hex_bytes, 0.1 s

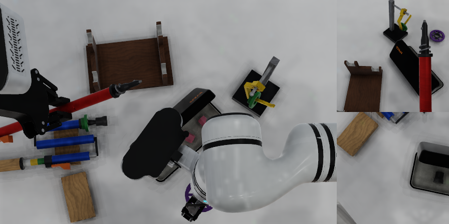R 52 830 88, -4 100 -1, 58 3 81, 51. L -150 721 195, 49 87 9, 17 0 -99, 15. Camera 924, 0 97 26, 100 0 0

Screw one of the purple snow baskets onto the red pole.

87184872989B8A37FD5C8800800800800800800FFF
